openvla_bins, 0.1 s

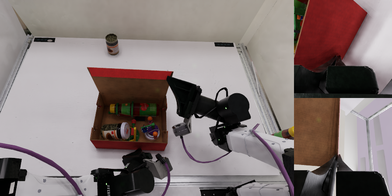R 67 -48 538, -95 -33 -2, 1 5 -100, 2. L -24 192 656, 43 -37 82, 39 90 20, 3. Camera 702, 4 -51 -86

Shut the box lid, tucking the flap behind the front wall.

128 128 128 128 128 128 0 128 128 128 128 128 128 7
